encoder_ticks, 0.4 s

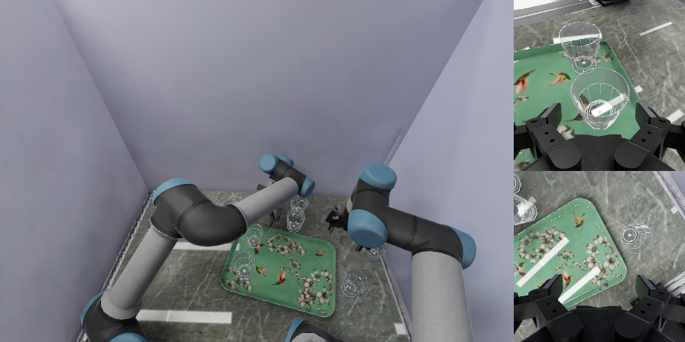R joints -203 -116 117 -89 -90 18, 327 -298 301, -3 1 -100, -65 -76 1, 85. L joints -222 -41 56 -57 -100 -189, 495 -21 113, -66 36 -66, 48 88 0, 85. Camera -56 -27 980, 71 2 -71, 5 -100 1
-264,726,3379,1032,1026,2250,85,-480,1580,2687,1397,908,-101,85

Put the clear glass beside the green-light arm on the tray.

-264,726,3379,1032,1026,2250,85,-457,1522,2739,1360,918,-83,85
